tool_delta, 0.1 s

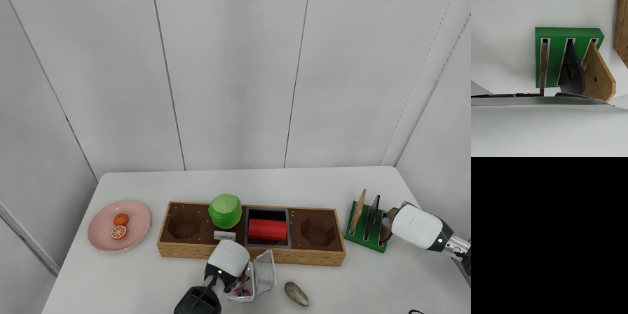R 452 694 476, 10 85 52, -92 -12 36, 11, tips -57 137 171, -52 170 165, -41 122 106, -58 127 97, -85 124 93. L 6 786 366, 11 98 15, 48 -19 86, 13, tips -6 136 182, -6 169 178, 5 124 115, 24 129 113, 45 130 116. Camera 834, -1 68 74, 100 1 0

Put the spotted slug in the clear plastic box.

R500500500500500500505t500501500i500499500 L497498510500499499490t500500500i500500500
